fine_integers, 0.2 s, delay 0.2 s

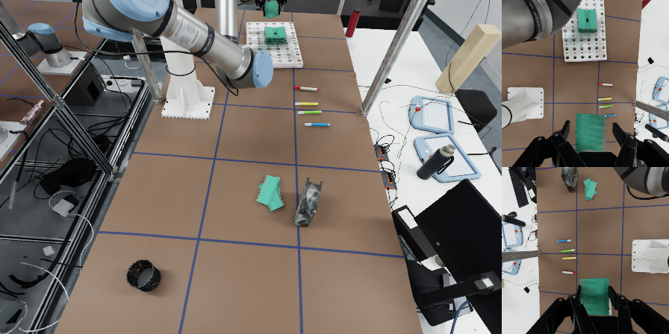R 432 19 495, 12 5 -99, -99 1 -12, 59. L 433 113 503, 13 -6 -99, 99 0 13, 88. Camera 419 -1140 1004, -3 57 -82, 100 7 1
43210,1861,49474,-21289,21450,-754,5948,43263,11290,50339,21387,21211,759,8751

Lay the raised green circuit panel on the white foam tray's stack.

43198,1868,49466,-21280,21442,-768,2622,43274,11136,50082,21364,21126,842,7221
